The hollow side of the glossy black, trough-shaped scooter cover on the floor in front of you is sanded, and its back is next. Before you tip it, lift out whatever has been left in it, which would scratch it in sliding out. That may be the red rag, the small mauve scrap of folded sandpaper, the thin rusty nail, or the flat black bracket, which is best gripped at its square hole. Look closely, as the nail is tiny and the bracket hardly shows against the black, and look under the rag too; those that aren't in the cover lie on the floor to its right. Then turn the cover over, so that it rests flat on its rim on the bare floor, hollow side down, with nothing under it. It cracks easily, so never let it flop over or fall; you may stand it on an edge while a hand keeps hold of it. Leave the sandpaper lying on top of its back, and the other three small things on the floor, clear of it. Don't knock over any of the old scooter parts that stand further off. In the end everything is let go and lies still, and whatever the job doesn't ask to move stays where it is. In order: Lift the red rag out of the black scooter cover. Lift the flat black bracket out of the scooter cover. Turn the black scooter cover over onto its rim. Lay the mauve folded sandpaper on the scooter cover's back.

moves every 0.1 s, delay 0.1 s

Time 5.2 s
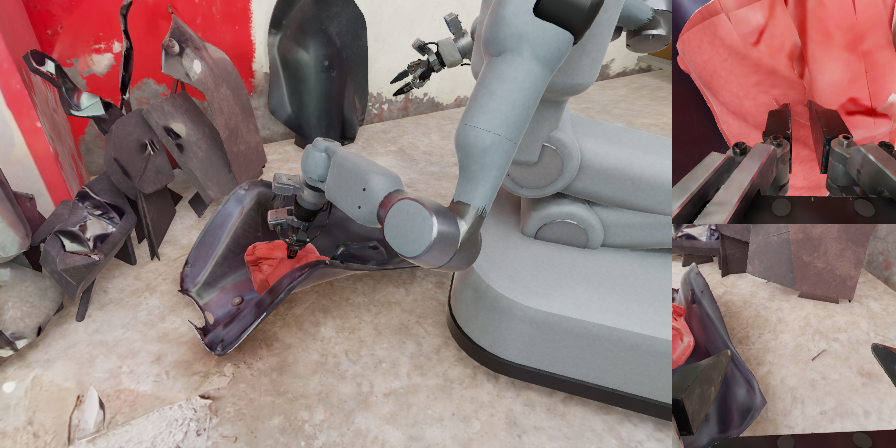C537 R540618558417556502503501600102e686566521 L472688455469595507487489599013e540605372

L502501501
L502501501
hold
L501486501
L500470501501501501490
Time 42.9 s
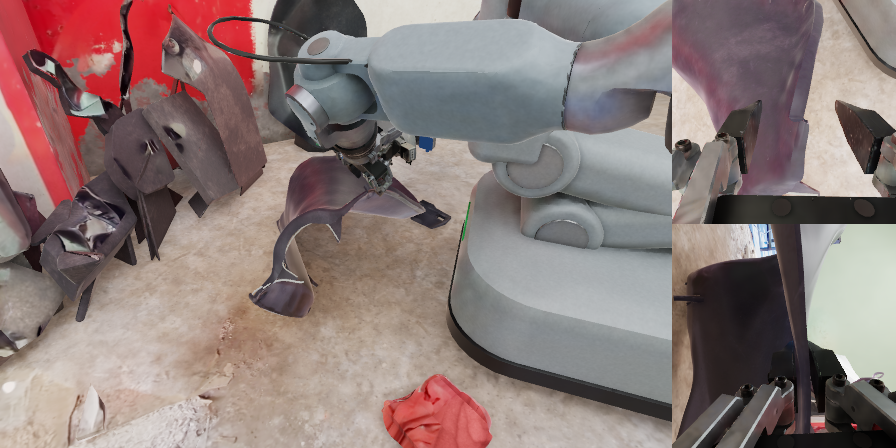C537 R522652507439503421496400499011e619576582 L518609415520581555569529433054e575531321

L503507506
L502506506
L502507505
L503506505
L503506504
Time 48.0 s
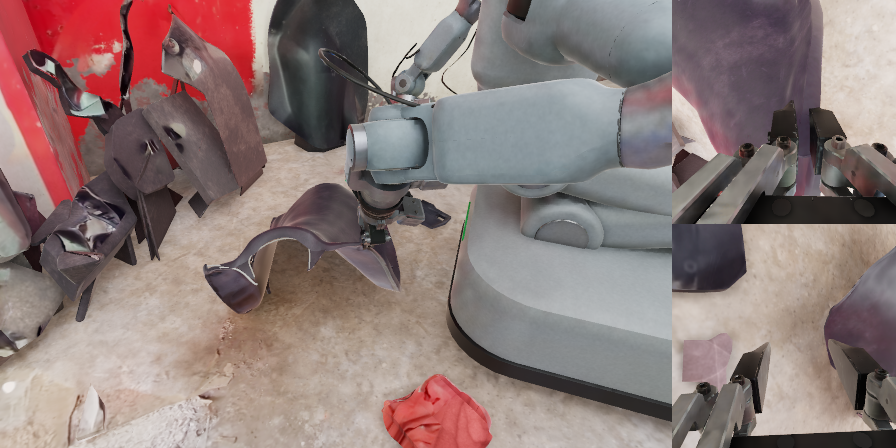C537 R550685553482577439443441443047e612552592 L515637403492590542513543411008e588535322

R499500499508503498500e501488502 L495517489502504503493
R501500499509503497505 L495515492502503502493
R503505506515506496500 L490518490502506505493
R502504503516507497506 L491519490503505504493e483494498
R503503500515506496505 L493517492503504503493e480492498
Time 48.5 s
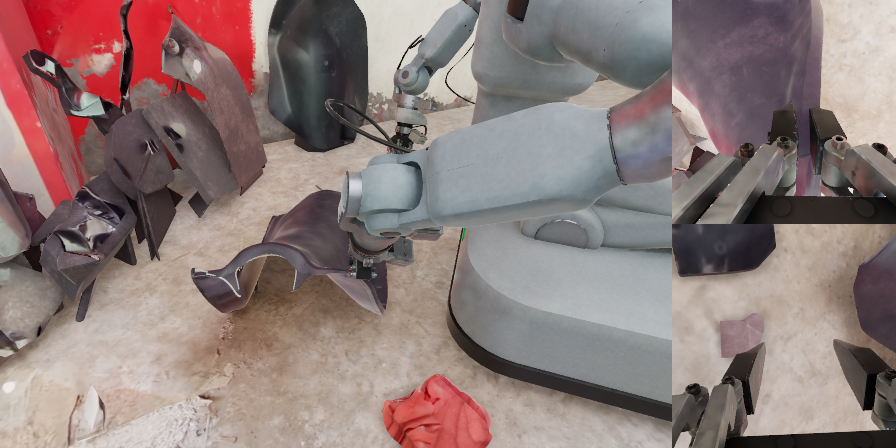C537 R550688557482591463433461436054e615546593 L509647397487587547499547412008e585533321

R502500498508503498500 L497510495502502501493
R500501498508504498505 L500509496502501499493
R502505506514506496500 L499511496503501499493
R502503498508503498500 L499509497
R502502496507503498500 L498507498
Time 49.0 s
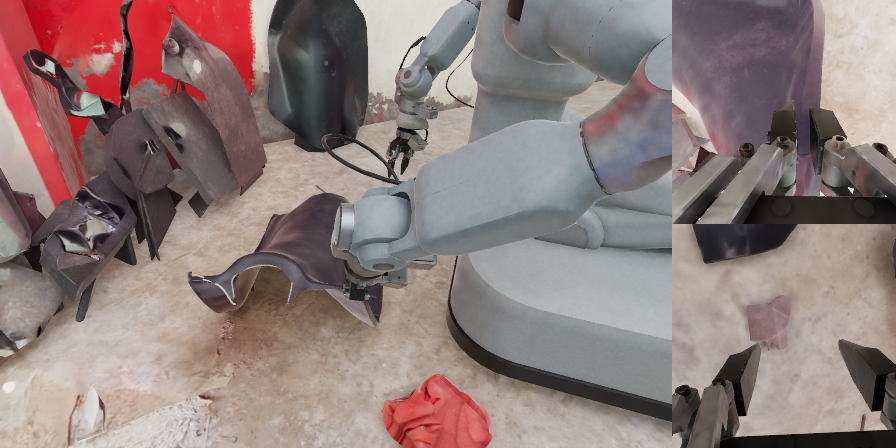C537 R551690559486598485426479436061e614547593 L508653393488585551496550414008e578532321

R504504505511505497500 L496506498502500500492
R502503498509504498500 L496506498
R502502498505502498500 L496503499
R503502499504501498507 L497503500
R501503502506503498507 L497504500502500500492
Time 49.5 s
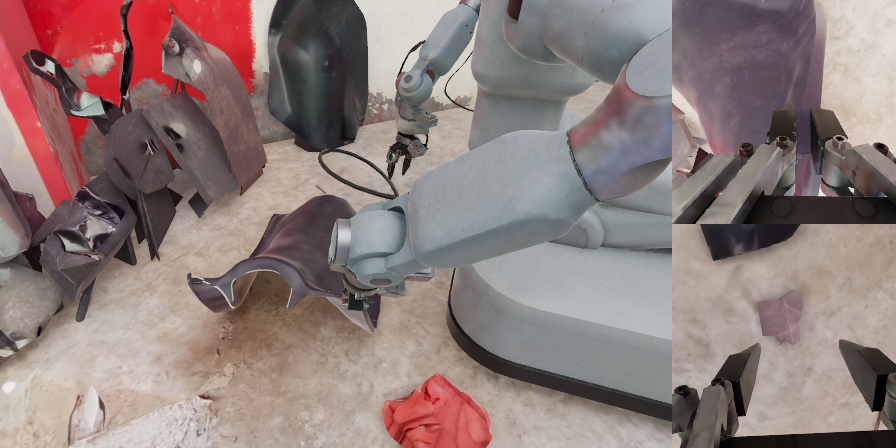C537 R552692561489599502421492439063e611550593 L507656392489585552497552415009e575532321

R502503501507503498505 L497504500
R502503500507503498500e495512497 L496504499
R503503500506502498500e497510497 L496503500502500500492
R499501498 L497501501
R498500499 L496499502
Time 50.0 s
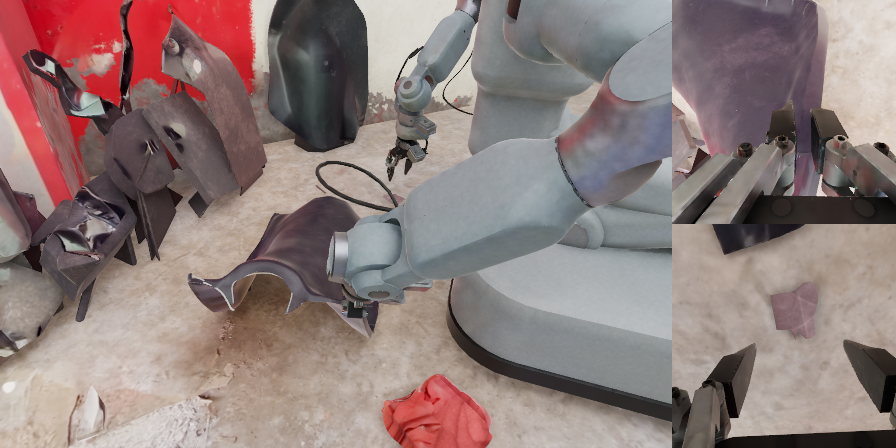C537 R554693562493599513418501442068e608554592 L507659391490584554497554416009e573532321

L497498502
L497498502
L498498503
L498498502
L498499502
L499499502
L499499502
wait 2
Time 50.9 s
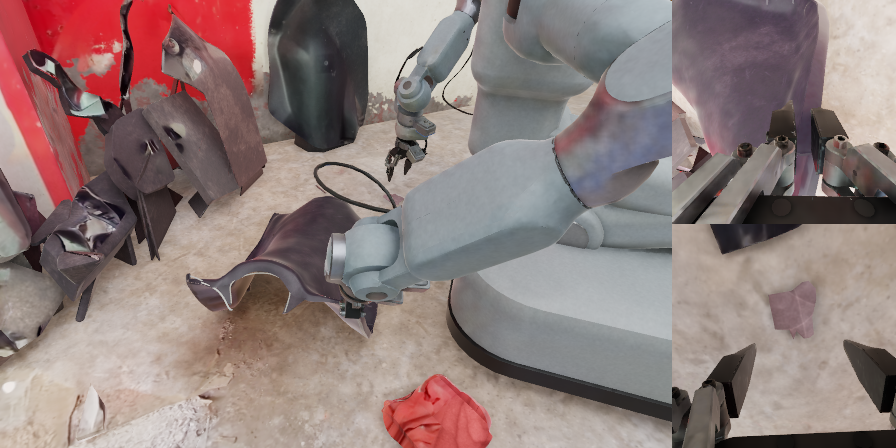C537 R553693562493599513418501442068e607555592 L506658391489583554497554416009e572532321

R500514501496500498500 L501500501
R499529503492501496500 L501501501
R500524507495501497500 L501502501
R500524510496501497500
R500531504494501496500
R499529506497501498500 L500501499499500500530
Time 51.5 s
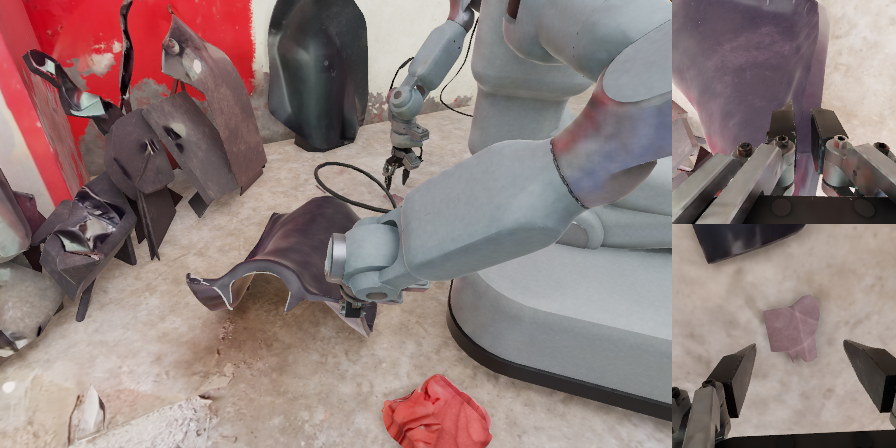C537 R553705561498600501418499442068e603559590 L506659391489583554497554416009e572532321

R501523506 L500501499499500500530
R502516503 L501501498499500500524
R502513501e500511495 L502503495499500499507
R502507502500500499460e502507497 L504491488
R502502501500500499460 L505478482
